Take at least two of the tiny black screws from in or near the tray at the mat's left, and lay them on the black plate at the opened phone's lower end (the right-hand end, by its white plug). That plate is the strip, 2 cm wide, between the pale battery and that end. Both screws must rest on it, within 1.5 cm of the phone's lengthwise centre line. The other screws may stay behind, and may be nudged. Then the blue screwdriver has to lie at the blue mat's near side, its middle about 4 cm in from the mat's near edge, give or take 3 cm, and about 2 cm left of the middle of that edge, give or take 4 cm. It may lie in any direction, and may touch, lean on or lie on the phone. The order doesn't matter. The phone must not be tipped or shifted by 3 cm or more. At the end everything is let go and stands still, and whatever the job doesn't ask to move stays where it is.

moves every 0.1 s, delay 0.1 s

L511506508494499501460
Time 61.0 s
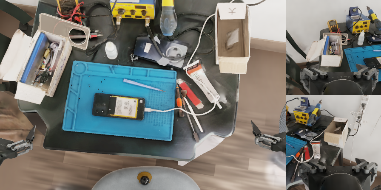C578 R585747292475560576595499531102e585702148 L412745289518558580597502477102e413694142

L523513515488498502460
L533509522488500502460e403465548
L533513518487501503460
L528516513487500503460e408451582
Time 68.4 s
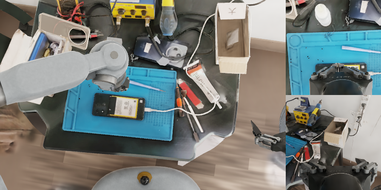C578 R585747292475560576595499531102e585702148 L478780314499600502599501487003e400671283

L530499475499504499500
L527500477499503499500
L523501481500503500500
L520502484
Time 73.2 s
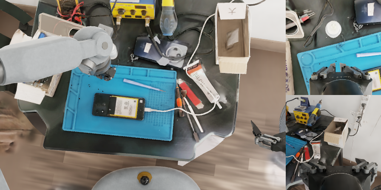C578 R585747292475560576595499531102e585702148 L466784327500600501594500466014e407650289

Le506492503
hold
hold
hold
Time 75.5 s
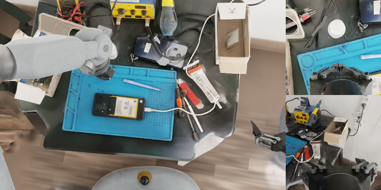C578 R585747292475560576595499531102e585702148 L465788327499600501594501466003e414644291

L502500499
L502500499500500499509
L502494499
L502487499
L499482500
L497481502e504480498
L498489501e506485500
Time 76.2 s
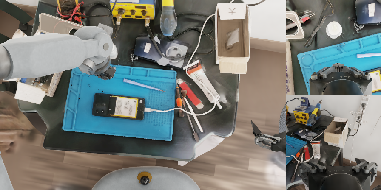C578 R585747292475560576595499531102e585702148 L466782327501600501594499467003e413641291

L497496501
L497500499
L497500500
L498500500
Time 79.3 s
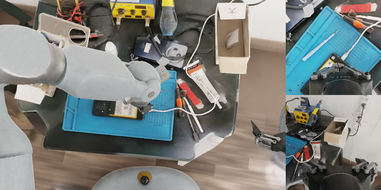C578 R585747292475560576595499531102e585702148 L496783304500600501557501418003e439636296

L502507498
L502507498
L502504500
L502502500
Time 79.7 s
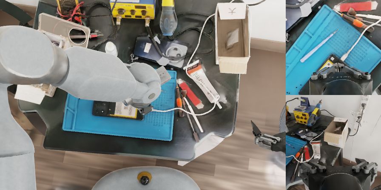C578 R585747292475560576595499531102e585702148 L496786303500600501557500418003e440637297

L501500501
hold
hold
L501500500500501500514
L501500500500501500508
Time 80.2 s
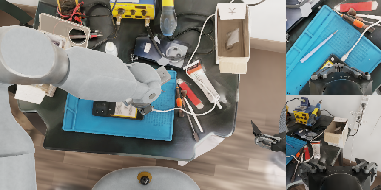C578 R585747292475560576595499531102e585702148 L496786304500600501556501417006e440638297

hold
hold
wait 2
L500493501500505500500
L500485503500510500500
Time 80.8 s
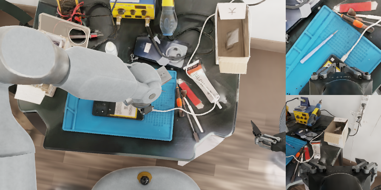C578 R585747292475560576595499531102e585702148 L496785304500600501554500416011e440637297

L501484509500514500500
L501487512500516499500
L500492516501516499500
L499495517501516500500e513488497
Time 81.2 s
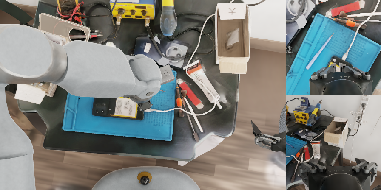C578 R585747292475560576595499531102e585702148 L497780307501600501536500407011e441633296

L498498517500517501500e517489498
L499499519500517501500
L499500520501516500500
L500500520501517500500
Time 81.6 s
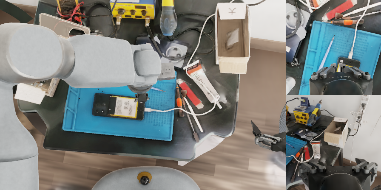C578 R585747292475560576595499531102e585702148 L497780313501600500511500401011e445630295

L499500512500510500500
L499501511500508500500
L499502511500510500500e497505502
L500501512501510500500e495507502
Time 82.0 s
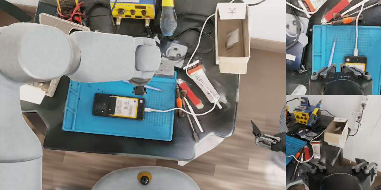C578 R585747292475560576595499531102e585702148 L496780319500600500491500400011e448630295

L501501506500505499500
L501502504500504499500
L500503504500505500500
L499504505500506500500e494509502
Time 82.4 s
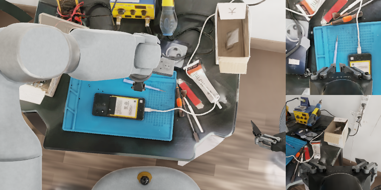C578 R585747292475560576595499531102e585702148 L496781321501600500483501401011e447632296

L501504505500507500500e491512503
L500504505500506499500
L501502504500504499500
hold
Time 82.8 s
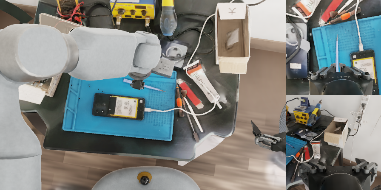C578 R585747292475560576595499531102e585702148 L497782323501600501474501403011e446635296

Le495504501
Le495504501
hold
hold
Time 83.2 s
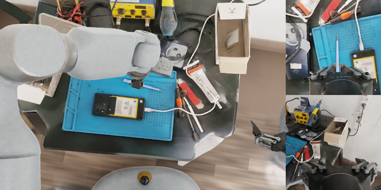C578 R585747292475560576595499531102e585702148 L496782323501600500474501403011e445635297

hold
L501503499500499500511
L502506499500498500511
L501506499500499500508
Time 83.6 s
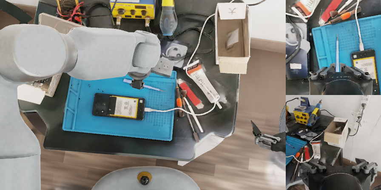C578 R585747292475560576595499531102e585702148 L497783322501600500475501403020e445637297

L501505500e493511502
L501505501e492512502
L500507499
L500507500
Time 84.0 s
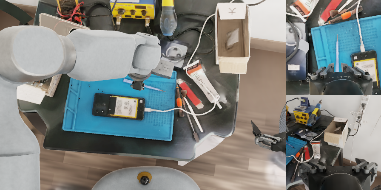C578 R585747292475560576595499531102e585702148 L497786322501600500475500403021e444640297

L500507501
L500504501
hold
Le496504500
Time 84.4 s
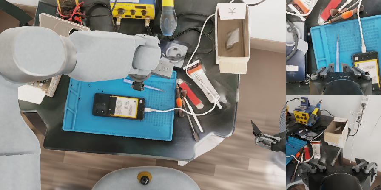C578 R585747292475560576595499531102e585702148 L497787322502600500476501403021e443642298

Le496504500
hold
hold
hold
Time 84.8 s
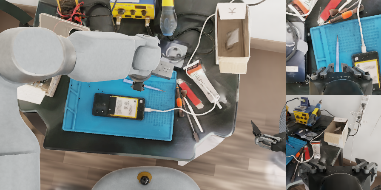C578 R585747292475560576595499531102e585702148 L497787322501600500475501403021e443642298

L500500500500500500495
L500500500500500500495
L500500500500500500492
L500500500500500500492
L500500500500500500493
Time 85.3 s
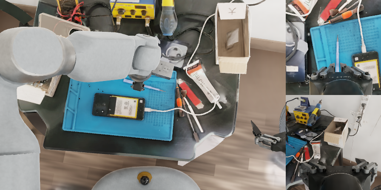C578 R585747292475560576595499531102e585702148 L497787322501600500475501403015e443642298

L500500500500500500495
L500500500500500500495
L500500500500500500495
L500500500500500500495
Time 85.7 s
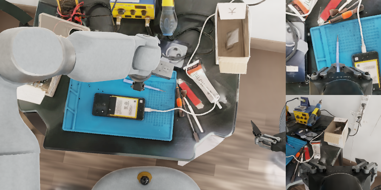C578 R585747292475560576595499531102e585702148 L497787322501600500475501403009e442642298

L500500500500500500495
L500494500500500500506
L500489500
L500484501
L500484500
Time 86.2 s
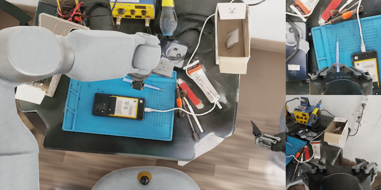C578 R585747292475560576595499531102e585702148 L497784323501600500475501403009e442640297

L500490499
L501496498
L500500498
hold
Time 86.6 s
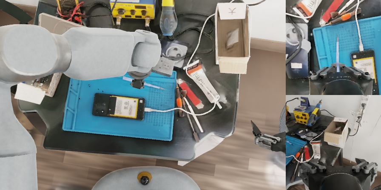C578 R585747292475560576595499531102e585702148 L497781323501600500475501403009e441638297

hold
L491499488500498500500
L481498477500496500500
L485498479
L486498477499498500500
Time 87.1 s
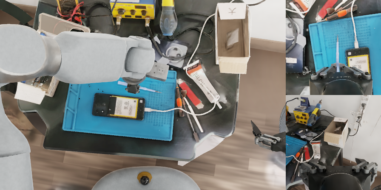C578 R585747292475560576595499531102e585702148 L492781317501600500479501402009e435636296

L482497475500497500500
L476498468499496500500e483487494
L486499478e499485496
L484498479500499501500
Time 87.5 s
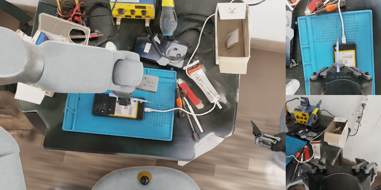C578 R585747292475560576595499531102e585702148 L486780309502600500484501401009e429633294

L480498477501497501500
L475498467499496500500
L483499477e501484495
L486502479499498500500e511483497
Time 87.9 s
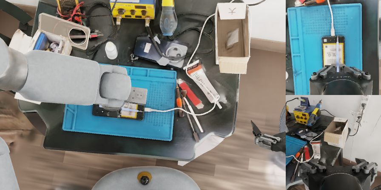C578 R585747292475560576595499531102e585702148 L478779298502600500489500401009e424630292

L484504482
L481506478499498501500
L486505482
L492503488e511492500
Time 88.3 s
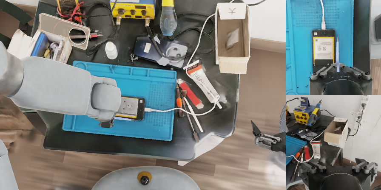C578 R585747292475560576595499531102e585702148 L473781293501600501491501400009e425627291

L496507493e518493502
L497509499
L497510499
L499508500
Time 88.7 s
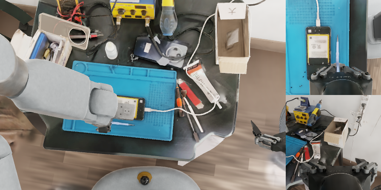C578 R585747292475560576595499531102e585702148 L471784290501600500491500400009e428626292

L500507500
L499507500e508503502
L499507500e508503502
L499507500
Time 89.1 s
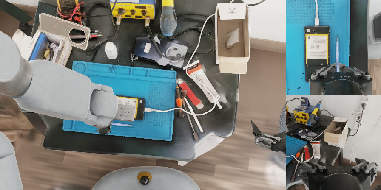C578 R585747292475560576595499531102e585702148 L471786290502600500491500400009e429628293

L499504500
hold
hold
hold
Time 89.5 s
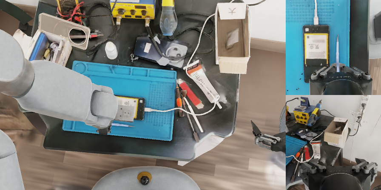C578 R585747292475560576595499531102e585702148 L471787290501600500491500400009e430629293

L500501501500500500514
L500501501500500500514
L500500501500500500511
hold
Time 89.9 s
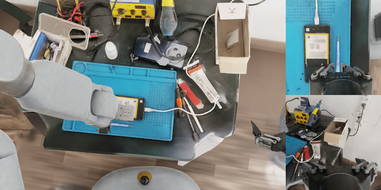C578 R585747292475560576595499531102e585702148 L471787290501600500491501400022e430629293

hold
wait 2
L500490500
L500480500
L500470500
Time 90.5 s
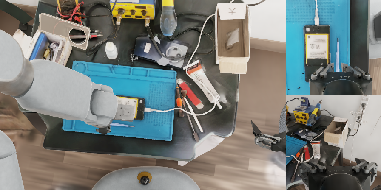C578 R585747292475560576595499531102e585702148 L471785290501600500491500400022e430627292

L501465499
L501465499
L501467499
L500481499
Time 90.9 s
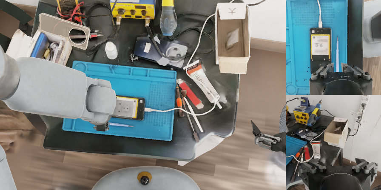C578 R585747292475560576595499531102e585702148 L471772290501600500491500400022e428616287

L501493499e502492496
Le504497500
hold
hold
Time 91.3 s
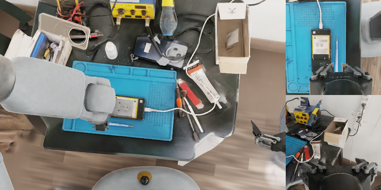C578 R585747292475560576595499531102e585702148 L471769290501600500491500400022e427612285

hold
hold
hold
hold
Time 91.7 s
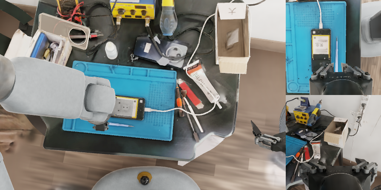C578 R585747292475560576595499531102e585702148 L471769290501600500491500400022e427612285

hold
hold
hold
hold
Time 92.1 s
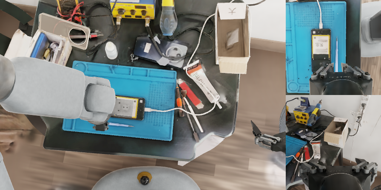C578 R585747292475560576595499531102e585702148 L471769290501600500491500400022e427612285

hold
hold
hold
hold
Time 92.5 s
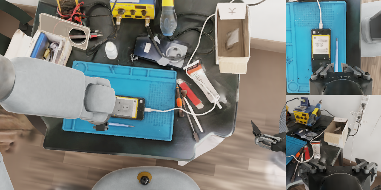C578 R585747292475560576595499531102e585702148 L471769290501600500491500400022e427612285

done
